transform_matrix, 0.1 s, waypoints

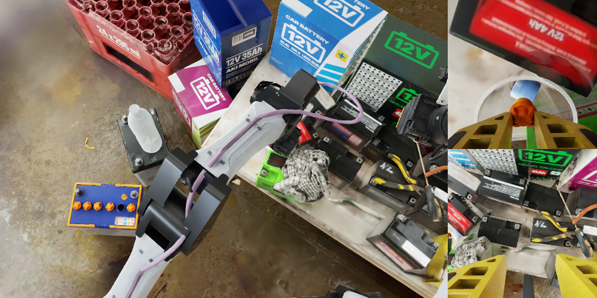R 301 -351 324, 37 -17 -91, -42 -91 0, 38. L 384 -142 94, 16 -15 -98, -67 -74 0, 17. Camera 69 0 892, 35 -2 -94, -6 -100 0
right matrix: 0.828 -0.424 0.367 0.301 -0.389 -0.906 -0.167 -0.351 0.404 -0.004 -0.915 0.324; gripper: 0.038
left matrix: 0.722 -0.672 0.161 0.384 -0.657 -0.740 -0.146 -0.142 0.217 0.000 -0.976 0.094; gripper: 0.017

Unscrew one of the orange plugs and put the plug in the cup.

right matrix: 0.830 -0.423 0.364 0.301 -0.389 -0.906 -0.166 -0.350 0.400 -0.004 -0.916 0.324; gripper: 0.037
left matrix: 0.724 -0.672 0.156 0.383 -0.656 -0.740 -0.147 -0.141 0.214 0.004 -0.977 0.093; gripper: 0.022
